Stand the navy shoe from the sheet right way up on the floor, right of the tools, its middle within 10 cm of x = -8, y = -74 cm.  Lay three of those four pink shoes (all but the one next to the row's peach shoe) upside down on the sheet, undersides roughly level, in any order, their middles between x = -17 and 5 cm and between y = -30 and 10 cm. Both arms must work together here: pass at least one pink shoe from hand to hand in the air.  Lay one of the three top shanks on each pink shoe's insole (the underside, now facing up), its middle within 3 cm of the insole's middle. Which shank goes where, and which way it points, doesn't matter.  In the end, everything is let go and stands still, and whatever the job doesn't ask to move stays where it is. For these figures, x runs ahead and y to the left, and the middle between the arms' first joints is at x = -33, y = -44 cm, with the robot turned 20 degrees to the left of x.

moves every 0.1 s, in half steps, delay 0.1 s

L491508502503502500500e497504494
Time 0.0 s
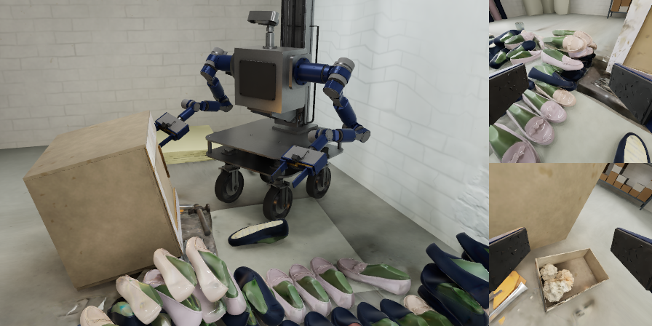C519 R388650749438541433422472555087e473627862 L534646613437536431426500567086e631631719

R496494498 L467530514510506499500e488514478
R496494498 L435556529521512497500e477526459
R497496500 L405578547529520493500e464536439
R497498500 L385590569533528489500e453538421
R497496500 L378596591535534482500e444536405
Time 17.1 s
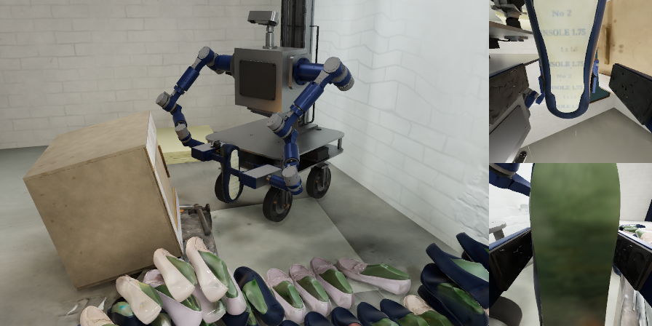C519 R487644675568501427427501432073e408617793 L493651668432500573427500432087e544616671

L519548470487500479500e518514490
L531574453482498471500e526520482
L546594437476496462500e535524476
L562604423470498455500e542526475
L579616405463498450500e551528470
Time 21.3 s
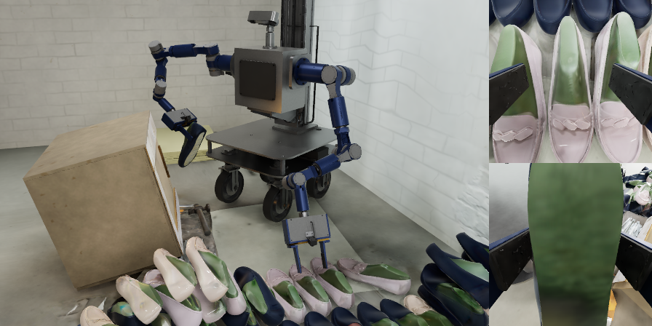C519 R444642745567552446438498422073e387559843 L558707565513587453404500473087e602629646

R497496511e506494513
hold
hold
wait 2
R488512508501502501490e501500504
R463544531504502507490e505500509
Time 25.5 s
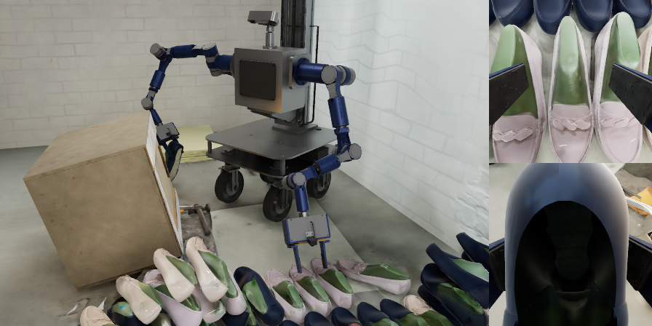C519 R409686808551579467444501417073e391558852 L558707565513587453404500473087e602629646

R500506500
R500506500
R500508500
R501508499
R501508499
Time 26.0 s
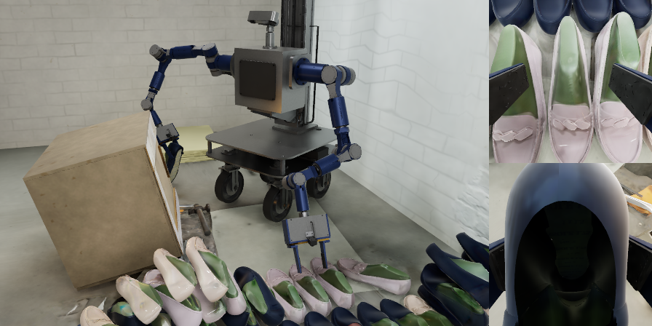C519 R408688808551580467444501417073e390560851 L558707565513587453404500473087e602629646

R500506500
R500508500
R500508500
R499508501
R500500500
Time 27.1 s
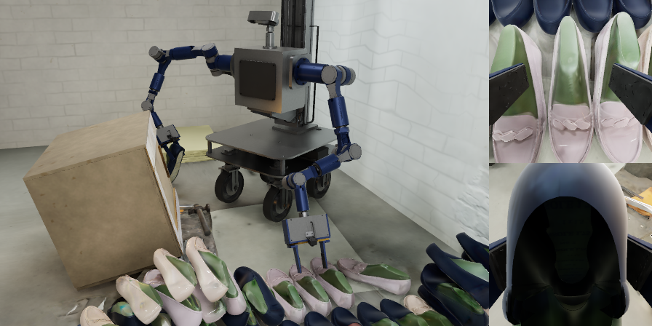C519 R410689806552579466444502417073e390561849 L558707565513587453404500473087e602629646

R521510484501500504490 L503514494
R522510486503500506490 L500512494499498501500
R522508486 L500512494
R516506488 L500510497
R518508490501500501490 L500510497
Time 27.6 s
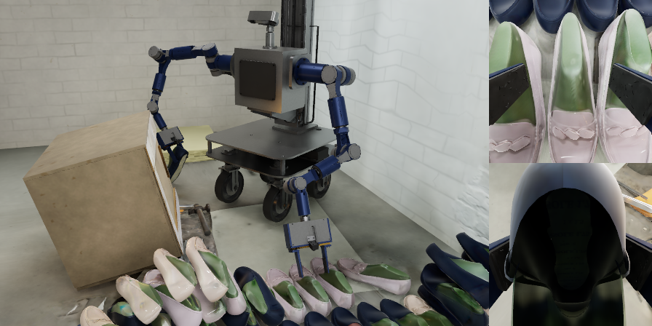C519 R415692803549581467444501417073e389561848 L559711563514587452404500472087e602629646

R521512487 L502512496
R522514486 L500514494
R521514487501500501490 L500514497499498499500
R521514487 L500512497
R519510488 L499510496
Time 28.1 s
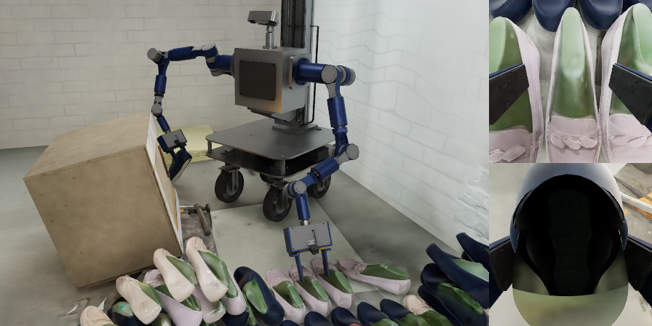C519 R419695800547582468444501417073e388563845 L559714562514586452404500471087e600629646

R519514491501500501490 L502512496
R520518490 L500512497
R521518487501500501490 L500512497
R519518488 L499512499
R519518488501500501490 L500514500
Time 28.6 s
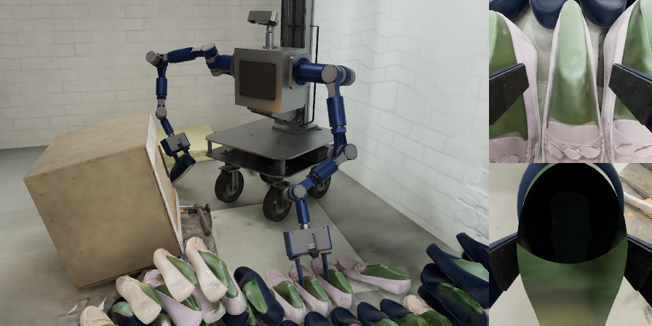C519 R424699796546583469444500417073e386565841 L559717561515586452404500471087e598629646

R520518490 L500514497
R515510492 L500508497
R513512494503500500490 L500506500
R515518492504500502490 L500508500
R518520490503500503490 L500510500
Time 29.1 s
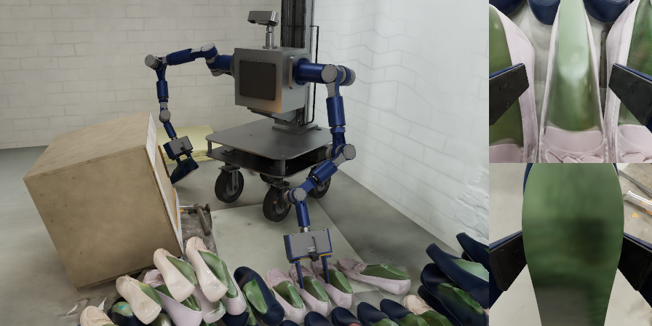C519 R427704794544585470444500417073e385569836 L560720561515586452404500471087e597629646

R519520491 L499510501
R519522488503498503490 L499512501
R519522491 L500512500
R518520490503500503490 L500510500
R512512495 L499506499
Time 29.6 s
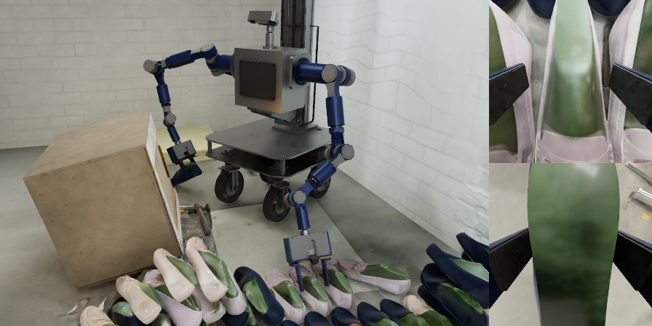C519 R431710791541587472444500417073e384573828 L560723561515586452404500471087e595629646

R514514495 L499506499
R515520492501502501490 L500510500
R517522492503502503490 L500512500
R517522492503500503490 L500510500
R518522490504500502490 L500510500
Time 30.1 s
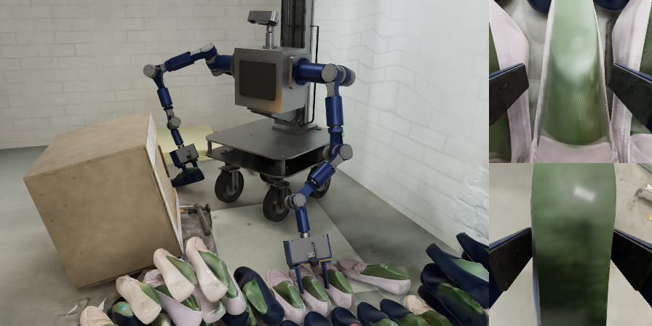C519 R434715789538588473444499417073e383578820 L560726561515586452404500471087e593628646

R518522490504500502490 L500510500
R518520490503500503490 L497510500
R516516491 L497508500
R516514494501500501490 L499506501
R513516494 L500508500
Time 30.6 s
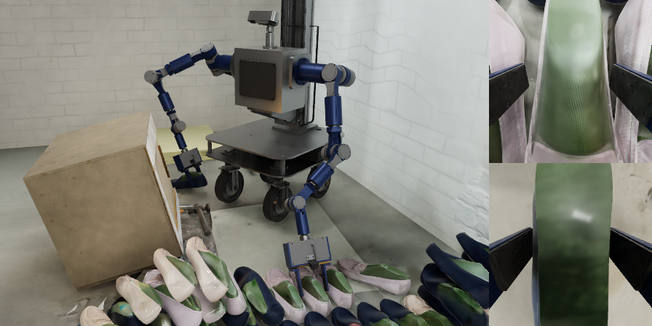C519 R437720787536590475444499417073e384582810 L559728561515586452404500471087e592628646

R513514494503500500490 L500508500
R512512495504500502490e507512466 L500506500
R512512495 L500506500
R510510496 L500504500
R507510496501500501490 L500504500
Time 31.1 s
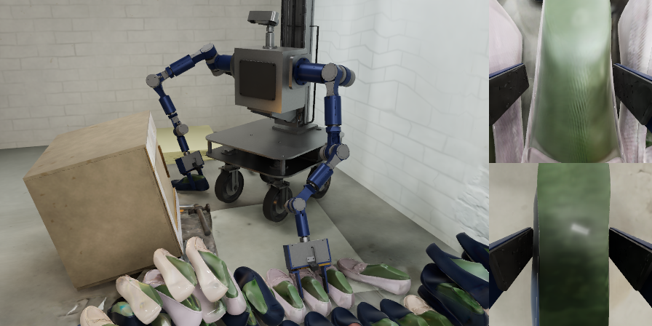C519 R440723786535591477444500417073e386585804 L560730561515586452404500471087e590628646

R507508496 L500504500
R509506498 L499504499
R509508498
R509508498501500501490 L500502500
R507506496e507506478 L500504500
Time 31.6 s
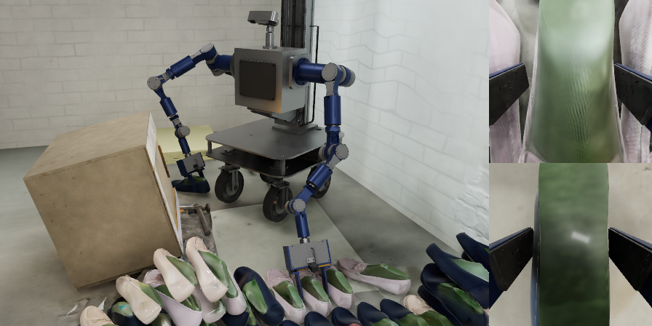C519 R441726785534591477444500417073e387588801 L560731561515586452404500471087e590628646

R507506499 L500504500
R507506499 L499504501
R507506496501500501490 L500504500
R507508496
R509508498 L499502499
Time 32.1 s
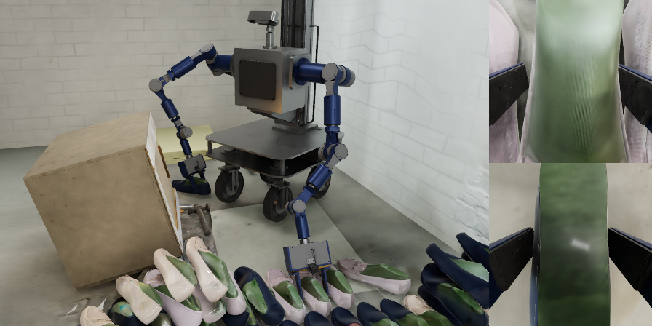C519 R442727784532592478444500417073e389589797 L560732561515586452404500471087e589628645

R507506499 L499504501
R506504497
R504502499
hold
hold
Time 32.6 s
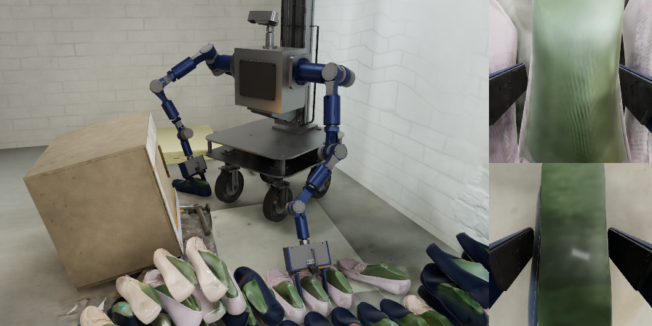C519 R443729784532592478444500417073e389591796 L559732561515586452404500471087e588628645

hold
R503500500501500501514 L500500500500498500460
R503500500501500501513 L500500500500498500460
R503498500500500500508 L500500500500500500460
L501500499500500500460
L501500499500500500460
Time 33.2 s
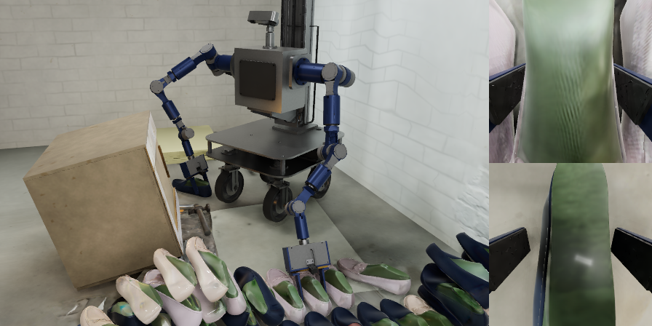C519 R444728784533592479444501417086e390590795 L559732561514586452404500471079e588628645

hold
R494490503
R491478505
R490474507
R490474507
R491476505
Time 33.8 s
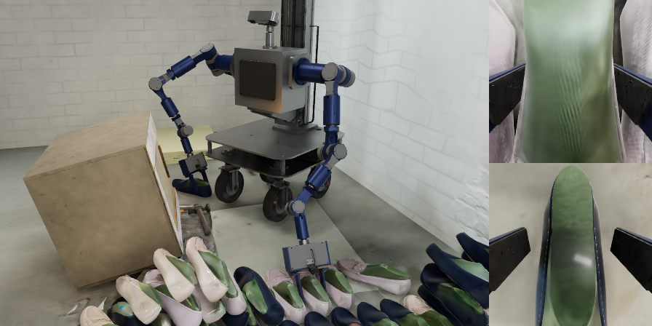C519 R443723784533592478444500417086e388586795 L559732561514586452404500471079e588628645

R491478505
R490476507
R490474507
R488474505
R491478505
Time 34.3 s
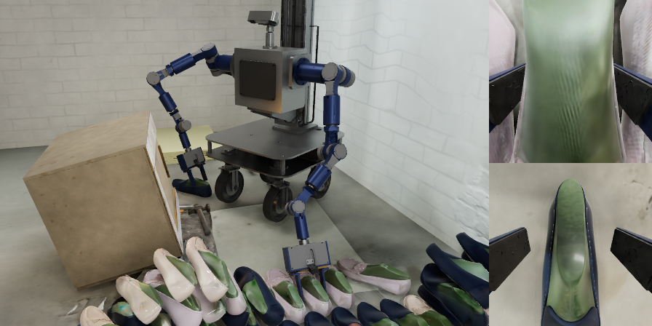C519 R440718785533592478444500417086e386580797 L559732561514586452404500471079e589628645

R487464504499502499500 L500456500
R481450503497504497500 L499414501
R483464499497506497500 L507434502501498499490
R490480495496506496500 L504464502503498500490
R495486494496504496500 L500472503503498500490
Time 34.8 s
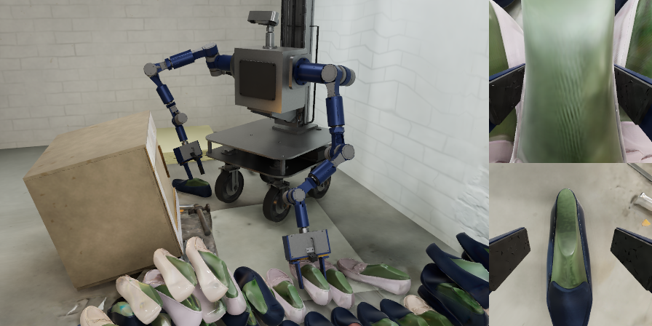C519 R437709786534591476442500419086e383571804 L559721562515587453405500470079e596629646

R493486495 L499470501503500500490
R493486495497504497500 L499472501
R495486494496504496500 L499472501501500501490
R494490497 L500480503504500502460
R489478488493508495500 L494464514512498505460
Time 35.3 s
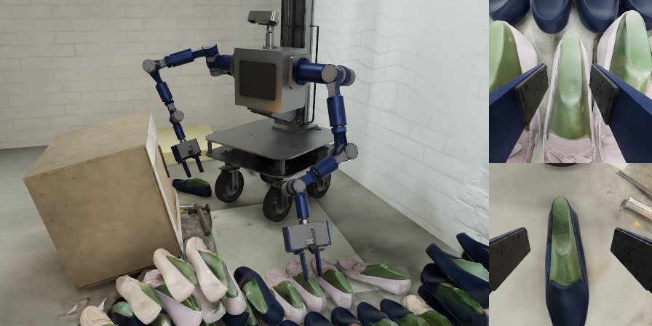C519 R435705785536589472439500421086e382569812 L558712561514588454405499470040e598628645

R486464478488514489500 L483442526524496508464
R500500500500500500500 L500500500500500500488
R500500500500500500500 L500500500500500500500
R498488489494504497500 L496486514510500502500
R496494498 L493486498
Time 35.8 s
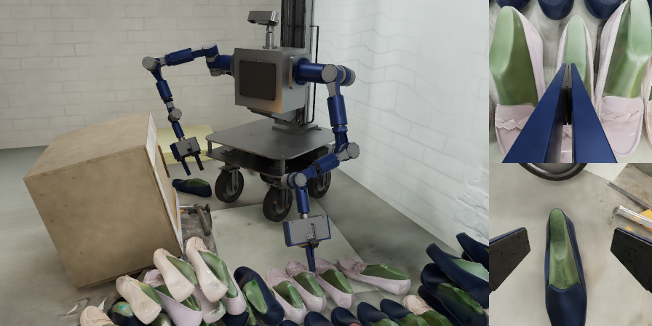C519 R435702782538586467436499423086e382567820 L557707565512592463405500469000e599627643

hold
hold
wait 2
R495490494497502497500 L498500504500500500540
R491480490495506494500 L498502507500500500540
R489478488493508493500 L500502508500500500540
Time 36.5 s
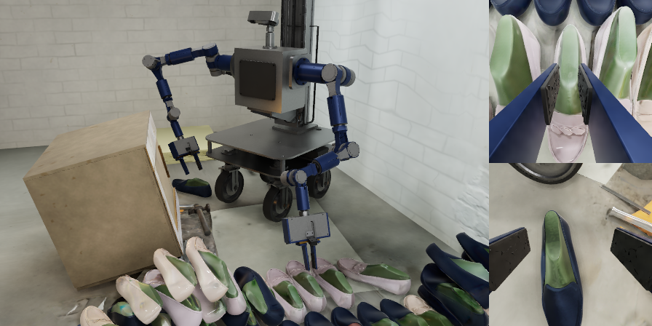C519 R434700781539585464434499425086e382567825 L556706565512592463405499469029e599626642

R489476488493510493500 L498502510500500500540
R492482491495508494500 L498502507500500500532
R491482490495506494500 L500500506500500500512
R491478490495508494500 L498500507
R489476488495510494500 L500502508
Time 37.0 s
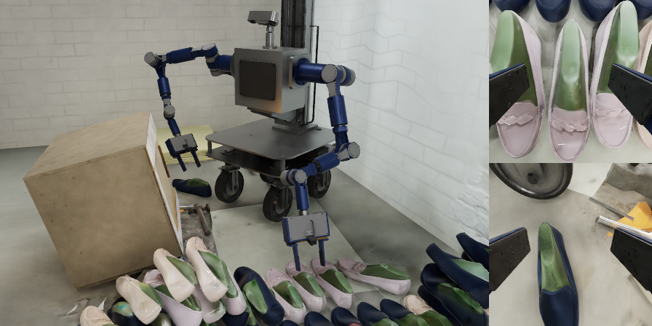C519 R431694778541580456428498430086e385566838 L556706567512592463405500469085e600627643

R489476488493510493500 L498502507
R492480491495506494500 L498502507
R492482491495506494500 L498500507500502500500
R491482490495508494500 L498502507
R492482491495508494500 L498502507
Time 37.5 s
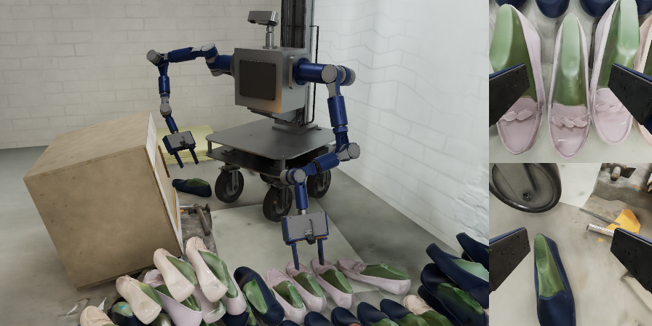C519 R429688775543575449424499435086e387565844 L556706569511592463405499470085e600627644

R493484493496506496500 L498500507
R493486493496506496500 L500500506
R493486493496506496500 L498502504
R495490494497504497500 L500502503
R496490496497502497500 L500500503
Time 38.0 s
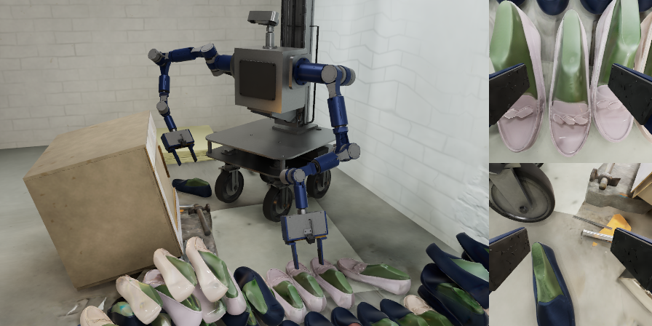C519 R427684773543571444421500439086e389564848 L555707570511592463405500470085e601628645

R496490496497504497500 L498500504
R496490496497504497500 L498500504501500501500
R496492496
R496492496497504497500 L500502503
R497492494 L500500503
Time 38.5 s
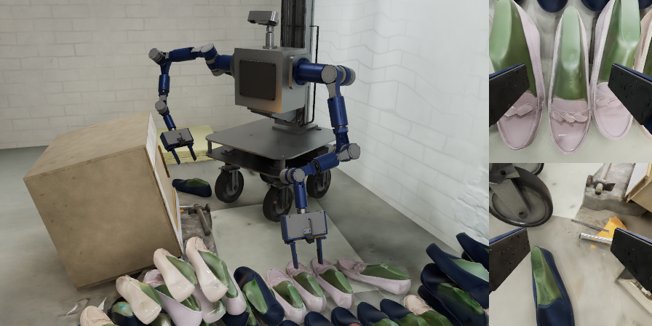C519 R427682771543569441419500441086e390564849 L555707571511592463405499470085e601628646

R497492497499504499500 L500500503
R497492497497502497500 L499500501
R497494497497502497500 L500500503
R496494496 L500500503
R496492496497504497500 L498502504
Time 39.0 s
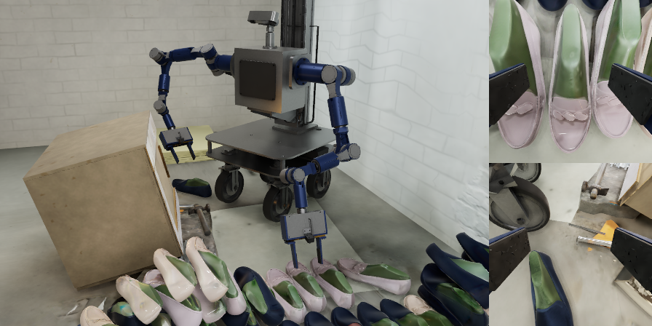C519 R426680770543567439418501443086e390564851 L555707572511593464404499470085e601628646

R499492496
R497492494499502499500
R497494497 L499500501
hold
hold
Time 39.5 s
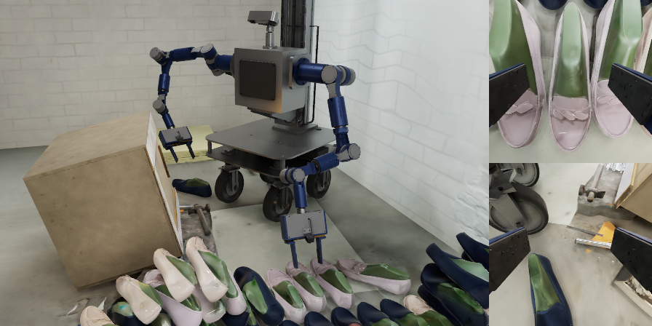C519 R425679770542565437417501445086e391564851 L555707572511593464405499470085e601628646

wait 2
L503528489501502499500
L505556479501504499500
L504544486
L500544492
L500552492500502500500
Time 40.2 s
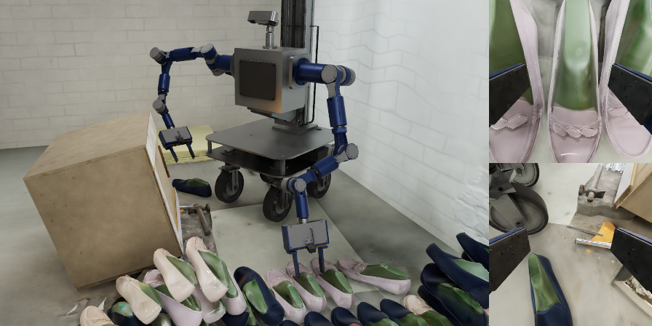C519 R425679770542565437417501445086e391563851 L556717570511593465404500471085e599628645

L500548494
L499526496
L496520498
L500524500
L499524501
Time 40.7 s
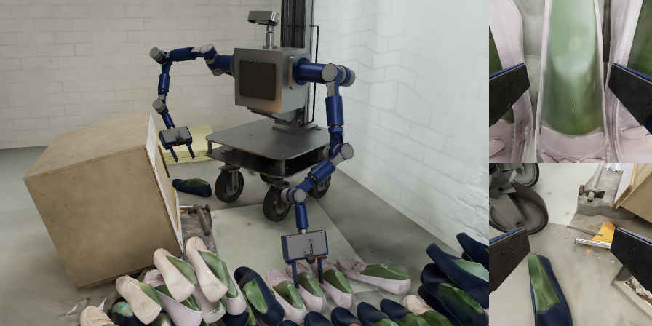C519 R425679770542565437417501445086e391563851 L556726568511593464404500473085e594628645

L499520501
L499516501
L499512499
L497510500
L496510501
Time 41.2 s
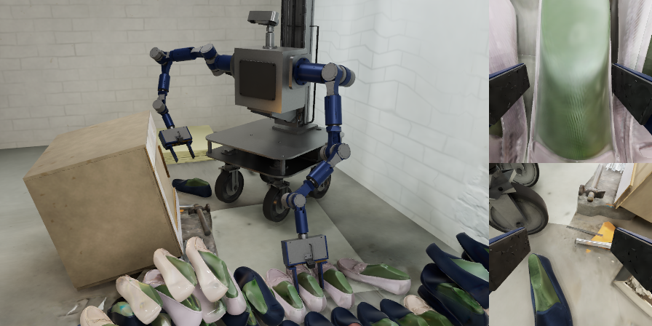C519 R425679770542565437417501445086e391563851 L557730568511592464404501472085e591627645

L497510500
L497510500
L496508501
L496504501
hold
